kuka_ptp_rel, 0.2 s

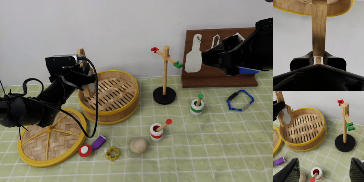R joints 28 65 -65 5 37 8, 308 -117 336, 70 46 -54, 46 -88 -14, 51. L joints -3 110 -53 14 -45 -19, 515 210 173, 95 -26 -16, 24 96 -14, 19. Camera 18 20 539, 71 4 -70, -1 -100 -7

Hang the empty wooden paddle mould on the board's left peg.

R: PTP_REL {A1 0.37, A2 0.03, A3 -0.46, A4 -0.86, A5 0.04, A6 0.78}
R: GRIP(49.7)
L: PTP_REL {A1 -0.11, A2 1.36, A3 0.39, A4 -0.63, A5 -1.79, A6 0.67}
L: GRIP(6.9)
